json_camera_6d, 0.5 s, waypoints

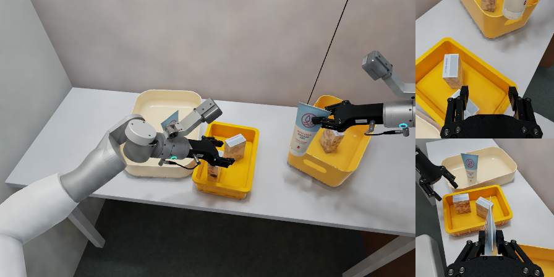R 271 -52 657, -77 1 64, 46 -68 56, 17. L 46 38 726, 75 11 65, 42 67 -61, 60. Camera 762, 0 -64 -76
{"right": {"position": [0.271, -0.052, 0.657], "rotation": [-0.444, -0.730, -0.520, 0.462, -0.684, 0.565], "gripper": 0.017}, "left": {"position": [0.046, 0.038, 0.726], "rotation": [0.505, -0.731, -0.459, 0.420, 0.673, -0.609], "gripper": 0.060}}

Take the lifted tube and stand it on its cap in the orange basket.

{"right": {"position": [0.348, -0.070, 0.712], "rotation": [-0.404, -0.780, -0.479, 0.599, -0.621, 0.505], "gripper": 0.011}, "left": {"position": [0.029, 0.058, 0.738], "rotation": [0.416, -0.852, -0.319, 0.699, 0.524, -0.487], "gripper": 0.060}}
